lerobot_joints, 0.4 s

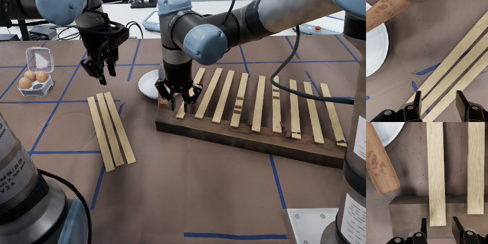R joints 120 -71 106 -126 -91 44, 420 21 85, 0 0 -100, -25 -97 0, 36. L joints -90 -95 -113 -62 90 115, 489 244 151, 0 0 -100, -91 42 0, 45. Camera -149 -14 601, 70 3 -71, 2 -100 -3
{"right_j1.pos": 120.2, "right_j2.pos": -71.1, "right_j3.pos": 106.3, "right_j4.pos": -125.8, "right_j5.pos": -90.8, "right_j6.pos": 44.4, "right_grip.pos": 41, "left_j1.pos": -89.6, "left_j2.pos": -95.0, "left_j3.pos": -112.6, "left_j4.pos": -61.9, "left_j5.pos": 90.0, "left_j6.pos": 115.0, "left_grip.pos": 52}

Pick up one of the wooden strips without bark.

{"right_j1.pos": 120.2, "right_j2.pos": -70.5, "right_j3.pos": 106.7, "right_j4.pos": -126.8, "right_j5.pos": -90.8, "right_j6.pos": 44.4, "right_grip.pos": 41, "left_j1.pos": -89.6, "left_j2.pos": -95.0, "left_j3.pos": -112.6, "left_j4.pos": -61.9, "left_j5.pos": 90.0, "left_j6.pos": 115.0, "left_grip.pos": 52}
